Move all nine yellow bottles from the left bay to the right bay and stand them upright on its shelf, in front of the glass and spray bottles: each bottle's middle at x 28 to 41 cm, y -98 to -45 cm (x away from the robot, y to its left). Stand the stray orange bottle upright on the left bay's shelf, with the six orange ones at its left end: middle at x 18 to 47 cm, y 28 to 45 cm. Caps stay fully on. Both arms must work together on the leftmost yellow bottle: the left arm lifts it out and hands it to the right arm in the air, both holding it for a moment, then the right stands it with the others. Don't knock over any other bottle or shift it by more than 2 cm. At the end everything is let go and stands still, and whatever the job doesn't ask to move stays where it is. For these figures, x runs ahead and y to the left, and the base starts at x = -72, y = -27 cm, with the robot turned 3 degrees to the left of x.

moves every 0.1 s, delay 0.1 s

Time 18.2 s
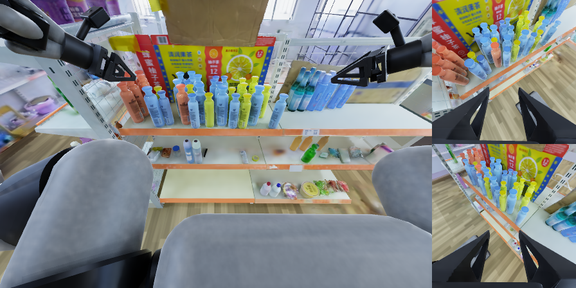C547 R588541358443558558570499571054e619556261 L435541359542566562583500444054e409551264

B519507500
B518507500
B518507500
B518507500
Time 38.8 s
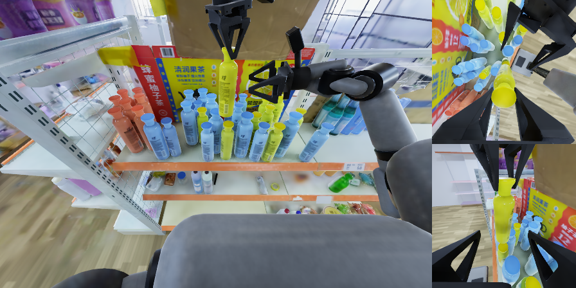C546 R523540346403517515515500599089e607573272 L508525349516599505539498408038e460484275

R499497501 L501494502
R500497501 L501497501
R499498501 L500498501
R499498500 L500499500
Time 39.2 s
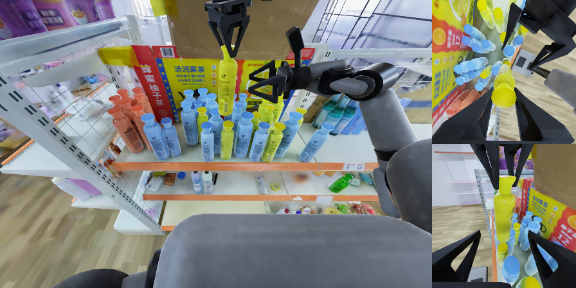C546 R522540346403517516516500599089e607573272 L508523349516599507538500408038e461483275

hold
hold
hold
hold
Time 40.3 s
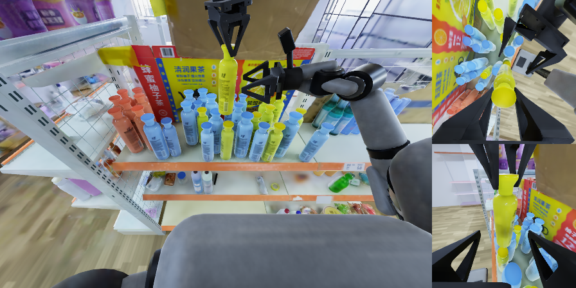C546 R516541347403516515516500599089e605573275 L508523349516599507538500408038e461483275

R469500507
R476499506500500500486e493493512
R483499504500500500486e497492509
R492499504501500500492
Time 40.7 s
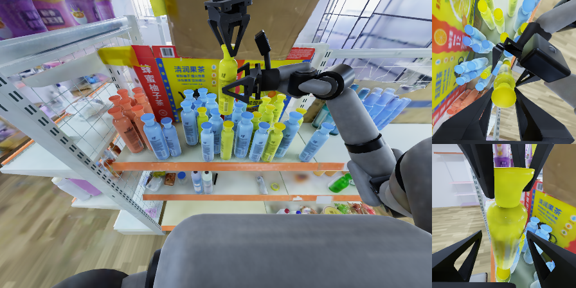C546 R505541349402516515515500599079e600572280 L508523349516599507538500408038e461483275

R494500502
R497501501500500500460
R499499500500500500460
R500499500500500500460
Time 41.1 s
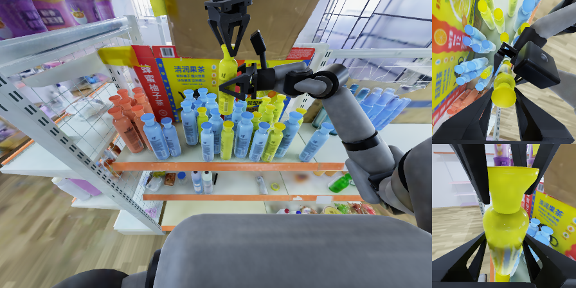C546 R503542349402516515515500599055e600571282 L508523349516599507538500408038e461483275

R500500500500500500460
R500500500500500500460
R500499500500500500460
hold
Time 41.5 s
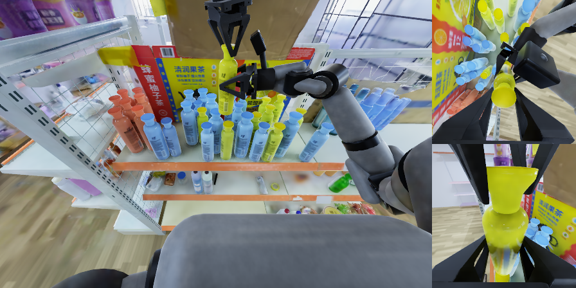C546 R503542349402516515515500599048e600571282 L508523349516599507538500408038e461483275

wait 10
L500500500500500500533
L500499500500500500533
L500500500500500500530
L500500500499500500511
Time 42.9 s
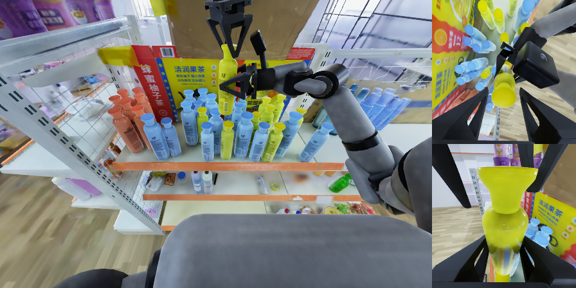C546 R503542349402516515515500599048e600571282 L508523349516599507538500408063e461483275

hold
hold
L501501498
hold
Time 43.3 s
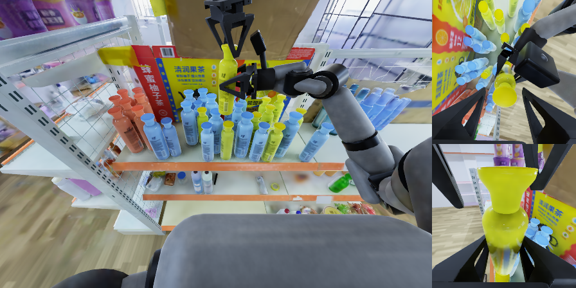C546 R503542349402516515515500599048e600571282 L508523350516598507538500408069e461483275

L494503497
L489504496
R506499502 L473509493501498497500
R512499504 L459512492503496495500
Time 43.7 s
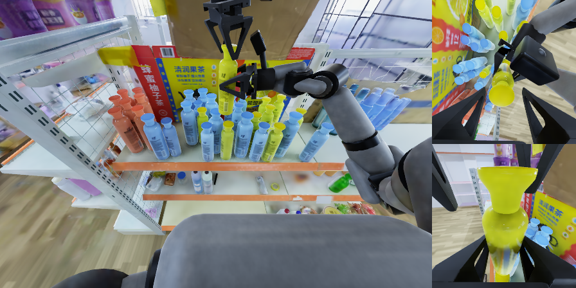C546 R503542349402516515515500599048e600571281 L506524348516599506537500407069e457484273

R527498510 L442517492505490488500e440512470
R538497514500501500490e518487489 L433517493509485482500e433519460
R554497518500504500490e523486484 L426516495512480479500
R563498519500505499490 L423516496513478478500
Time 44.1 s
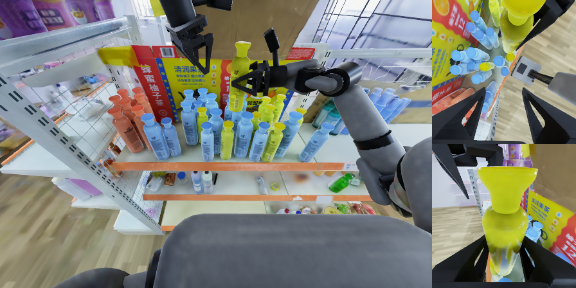C546 R514541354403516517517500599048e604569279 L486531344531593518549501413069e437489260

R571500521500508499490 L424514495514477480500
R572504520499509499490 L424511494515476482500
R573505518500511500490 L436509494513480486500
R573507518499512500490 L446507494511482489500
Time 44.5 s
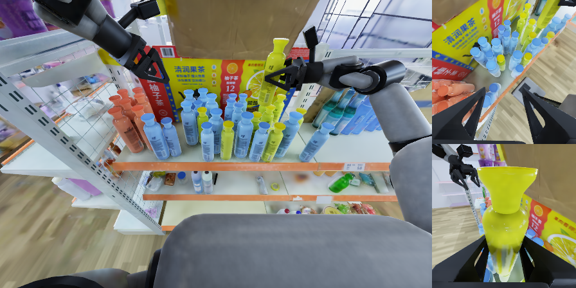C546 R542541363406516529529500596048e611566271 L459536342545576547571501430069e422496237

R573508515499513500490 L463504496509487493500
R573509514499514499490 L474503496506491495500
R573511512500515499490 L484501498504495497500
R573513510500516499490 L491501498502496498500
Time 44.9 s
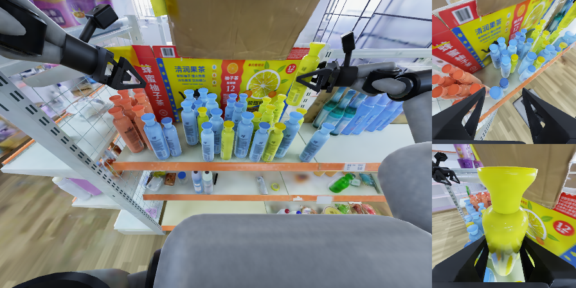C546 R571544371413516547547501588048e615566264 L446538340544565562581501442069e422498224

R574515508500517499490 L495500499
R573517507499518499490 L498500500
R573519505499518499490
R573519504500519498490e497508494
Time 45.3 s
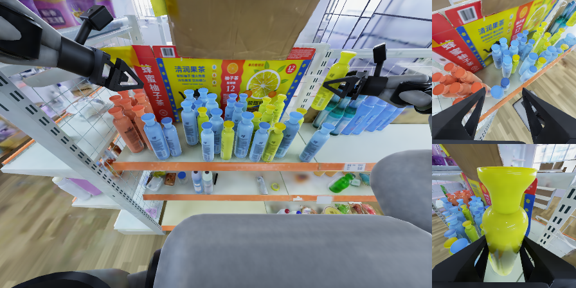C546 R601551375427517566567502574048e616568259 L445538340543564563582500443069e422499223

R574521502500521498490e496510495
R572520501501522500490
R571525501501523500490
R572527500501524499490
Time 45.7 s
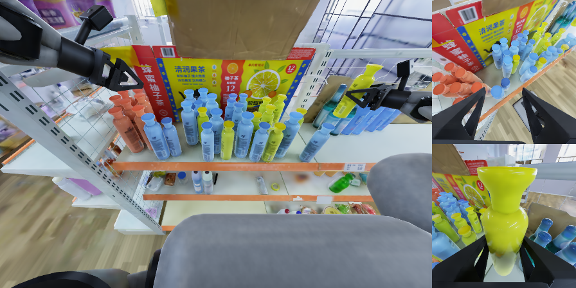C546 R630561376449519584586502551048e615571257 L444538340543564563583500444069e422499223

R570528501501525499490
R570530502501526499490
R563533505502526499490
R557534508503525499490
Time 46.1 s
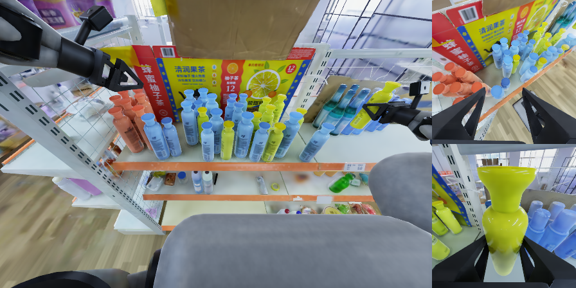C546 R662578377488519597599501512048e612574260 L444538340543564564583500444069e422499223

R542536508503519500490
R530534508503513500490
R516530505502507499490
R508524505502504498490
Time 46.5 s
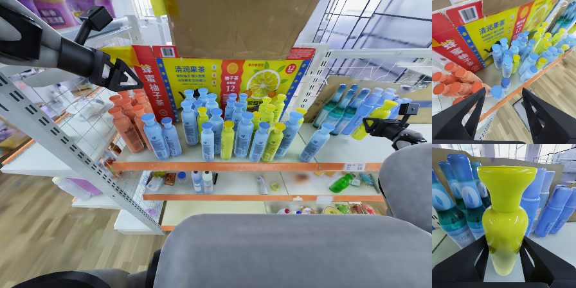C546 R674595379506519598600502493048e608575268 L444538340543564564583500444069e422499223

R503513504502502498490
R502502504
R501502501
R500500501
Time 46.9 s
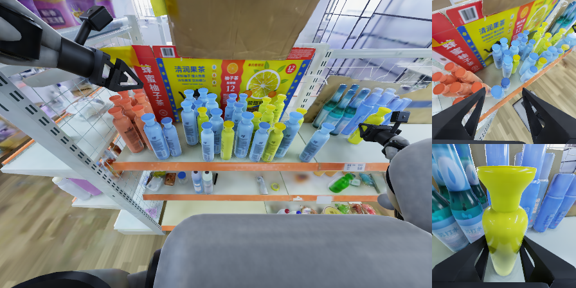C546 R676601380511517598599501489048e606572273 L444538340543564564583500444069e422499223

hold
R499501500
R498501500
R498501500
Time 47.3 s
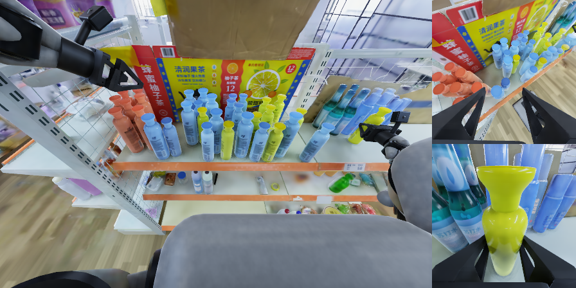C546 R677601380511516598599500489048e606571274 L444538340543564564583500444069e422499223

R499502500
hold
R498501500
R498501500
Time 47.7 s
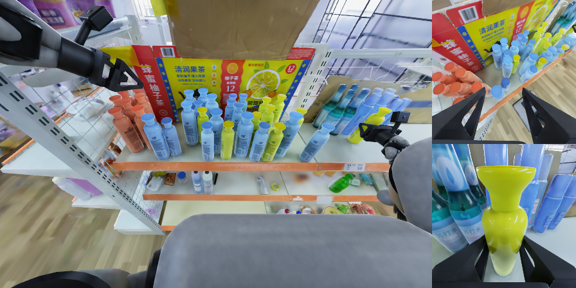C546 R677601380511516598599500489048e606571275 L444538340543564564583500444069e422499223

hold
hold
hold
R500501499500499500536
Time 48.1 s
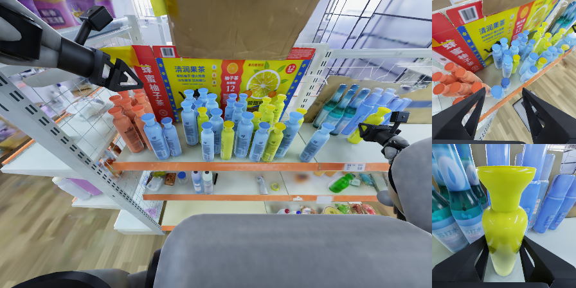C546 R676601380510516598599500490048e606571274 L444538340543564564583500444069e422499223

R500500499500499500536
R500500500500500500531
R501498500500501500511
R501497500
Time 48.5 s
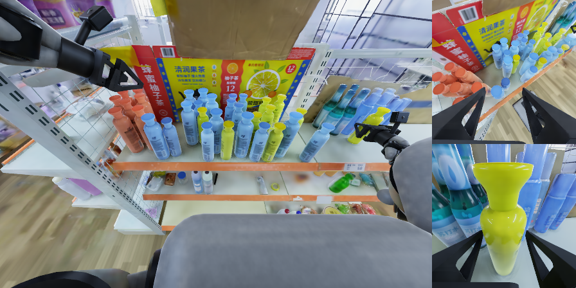C546 R676601380509516598600500491081e606571275 L444538340543564564583500444069e422499223

hold
R502500499
R502495500
R502489501
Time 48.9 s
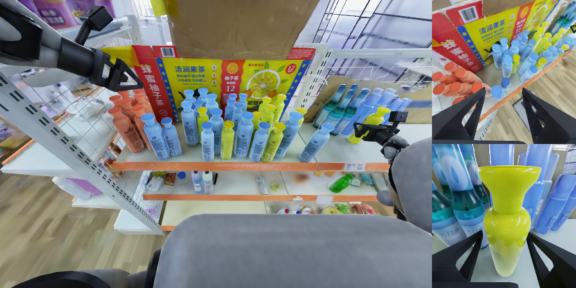C546 R675601381509517598600500491081e606571274 L444538340543564564583500444069e422499223

R502473504
R504459505500499500500
R501443505497497499500
R497434505495495499500
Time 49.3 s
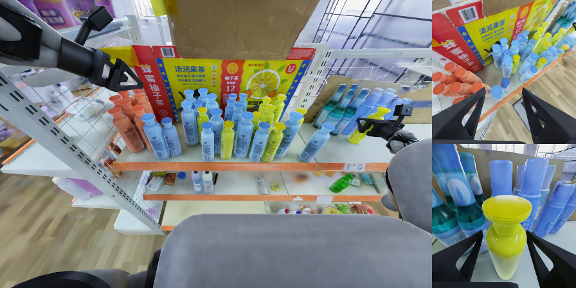C546 R675593382508519598600501492081e608571272 L444538340543564564583500444069e422499223

R489436502493492499500
R483447499490491500500
R465457495486487499500
R453462491483485498500
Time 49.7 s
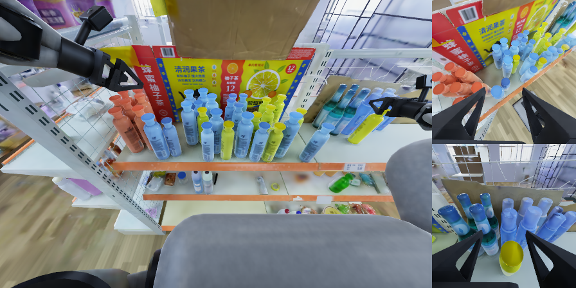C546 R670572382498532595600501502081e614563268 L444538340543564564583500444069e422499223

R439469488482483497500
R433481484482483497500
R426494483483484496500
R426501481484485496500
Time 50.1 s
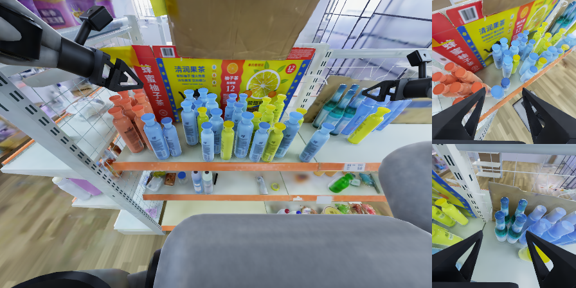C546 R646560377481553583597500523081e620555262 L444538340543564564583500444069e422499223

R426504480487485496482
R427505479489486496482
R429509478490487496490
R432511478491487496500
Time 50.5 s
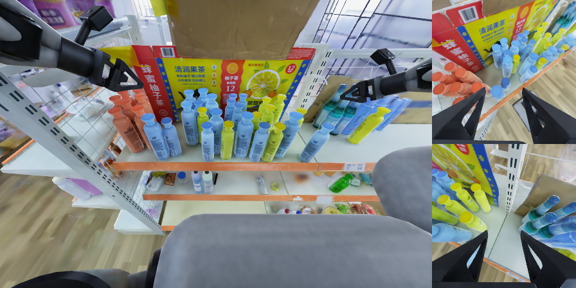C546 R613562368468569565590500544062e621553259 L444538340543564564583500444069e422499223

R445511483493490497500
R455510488495492497500
R468510494497495498500
R477506498499497499500
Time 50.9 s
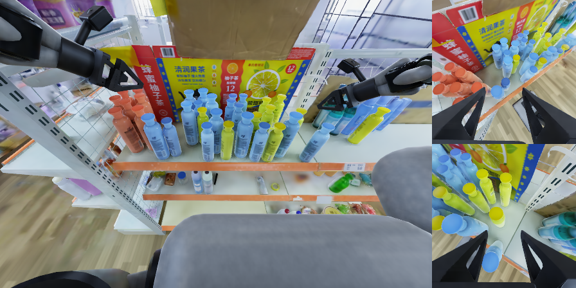C546 R597567363465575556585500553062e621554259 L444538340543564564583500444069e422499223

R486505501
R491504501
R495501501e502495499
R497499500e502493498
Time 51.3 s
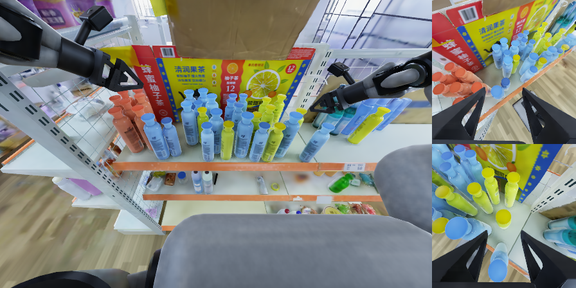C546 R593569363464575555584501554062e620555261 L444538340543564564583500444069e422499223

R498499499
hold
hold
R499498500
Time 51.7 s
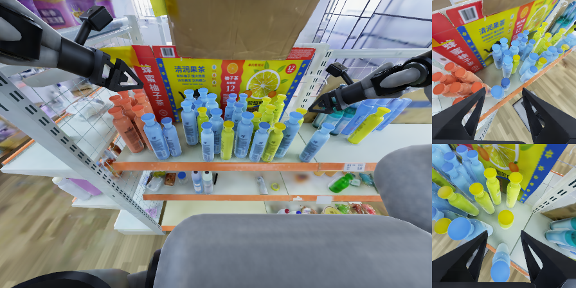C546 R591569363463575555584501555062e621554261 L444538340543564564583500444069e422499223

R497504504
R496509508
R492519515
R490523522
R489521520
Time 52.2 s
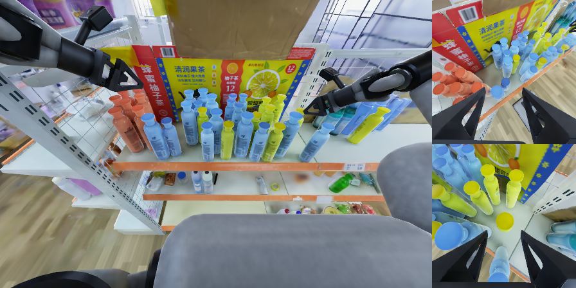C546 R589575367464576554584501555062e620555263 L444538340543564564583500444069e422499223

R491513516e496500509
R496505511e498497506
R497502507
R498501503500499500460
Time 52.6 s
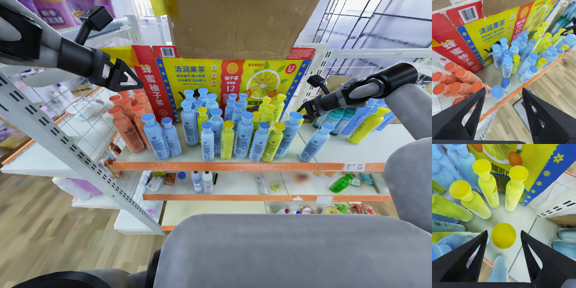C546 R587581372464576555584500555062e618556266 L444538340543564564583500444069e422499223

R498500502500499501460
R500499501500500500460
R500499500500500500463
R499499500500500500463
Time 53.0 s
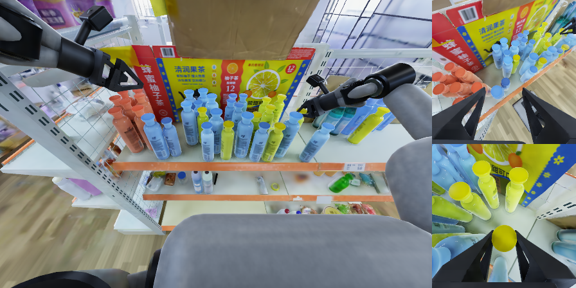C546 R586581373464575555584500555038e618556267 L444538340543564564583500444069e422499223

R499499500500500500463
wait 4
R502493500
R504488500
R518482499500502500490
R533477499500505500490
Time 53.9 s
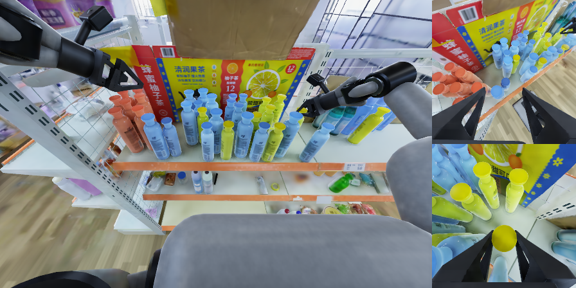C546 R587580373463575555584500555038e618554266 L444538340543564564583500444069e422499223

R556479498500508499490
R565486495498509499490
R574490493498511499490
R575494491498511499490
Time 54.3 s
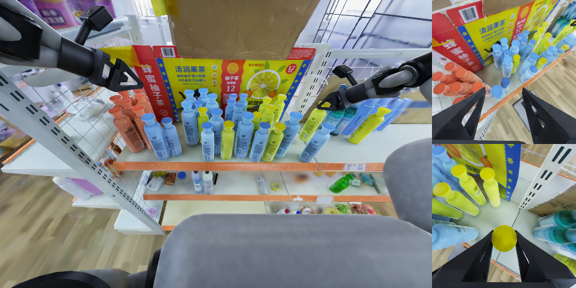C546 R609574372470576557589501545038e621548263 L444538340543564564583500444069e422499223

R576494489499511499490
R577495486498512498490
R576497484498513498490
R575497482499513499490
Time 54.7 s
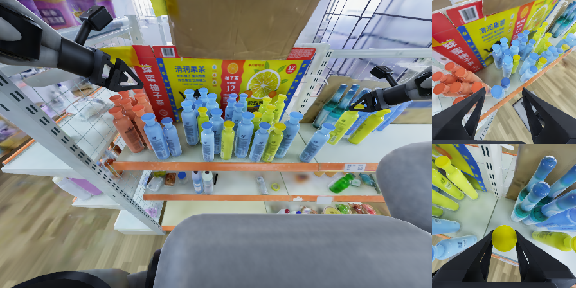C546 R639573368481578559596501529038e623542260 L444538340543564564583500444069e422499223

R572497482500514499490
R571497483501515499490
R559496492503513500490
R548496501505512500490
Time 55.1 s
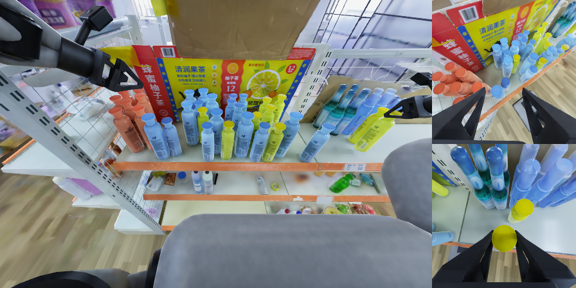C546 R670576360495580560600500508038e622538262 L444538340543564564583500444069e422499223

R530498511506509501490
R519500515506506501490
R507503515505503501490
R502505511504501501490
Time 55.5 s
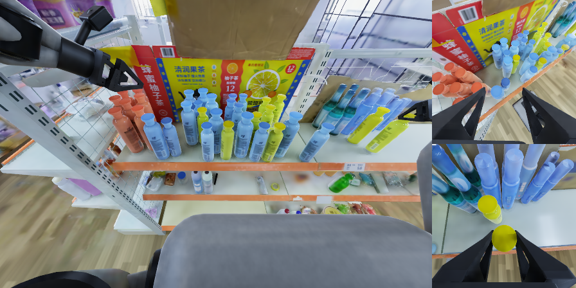C546 R683579362504577564600500495038e618538271 L444538340543564564583500444069e422499223

R501506506
R502502502
R502499501
R502501500
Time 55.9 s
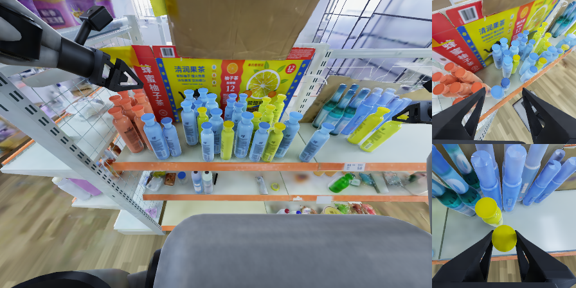C546 R683582364503576565600501495038e616539274 L444538340543564564583500444069e422499223

R502499500
R502498500
R502498500
R501499500
